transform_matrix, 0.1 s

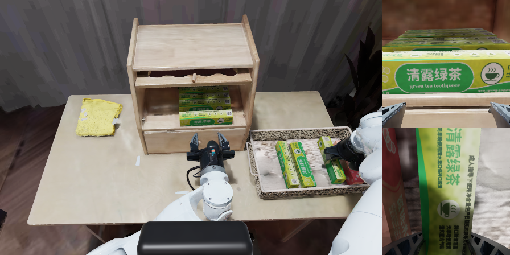R 477 -544 45, 18 0 -98, -1 100 0, 27. L 481 -60 189, 98 3 -21, 3 -100 0, 70. Camera 1 3 910, 58 -1 -81, -1 -100 0
right matrix: -0.984 -0.009 0.178 0.477 -0.009 1.000 0.000 -0.544 -0.178 -0.002 -0.984 0.045; gripper: 0.027
left matrix: 0.213 0.034 0.976 0.481 0.011 -0.999 0.032 -0.060 0.977 0.003 -0.214 0.189; gripper: 0.070

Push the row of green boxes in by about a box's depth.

right matrix: -0.984 -0.008 0.177 0.478 -0.008 1.000 0.001 -0.543 -0.177 0.000 -0.984 0.045; gripper: 0.018
left matrix: 0.213 0.033 0.976 0.481 0.011 -0.999 0.031 -0.060 0.977 0.004 -0.214 0.189
